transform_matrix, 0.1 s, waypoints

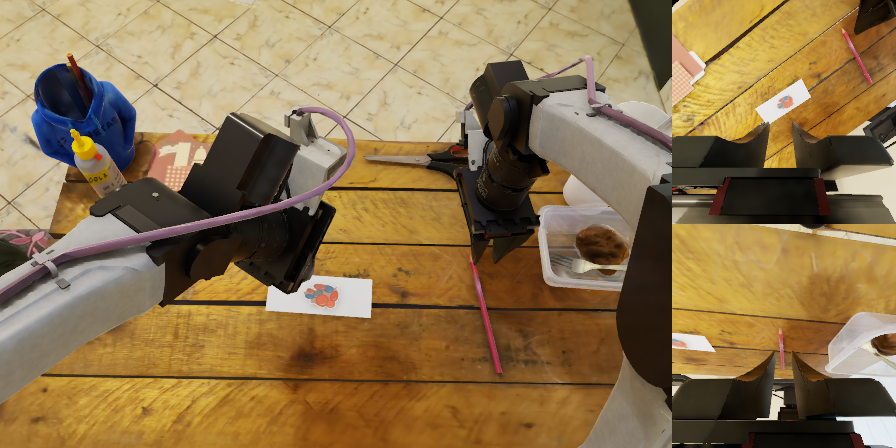R 315 -209 47, -1 2 -100, 9 -100 -2, 25. L 272 36 117, 39 -43 -82, -59 -80 13, 35. Camera 12 0 698, 47 -2 -88, -1 -100 1
right matrix: 0.996 0.092 -0.006 0.315 0.092 -0.996 0.017 -0.209 -0.004 -0.018 -1.000 0.047; gripper: 0.025
left matrix: 0.707 -0.592 0.387 0.272 -0.431 -0.795 -0.426 0.036 0.560 0.134 -0.817 0.117; gripper: 0.035

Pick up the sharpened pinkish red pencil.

right matrix: 0.996 0.094 -0.001 0.315 0.094 -0.996 0.006 -0.208 0.000 -0.006 -1.000 0.044; gripper: 0.024
left matrix: 0.713 -0.579 0.395 0.268 -0.413 -0.802 -0.432 0.040 0.567 0.145 -0.811 0.118
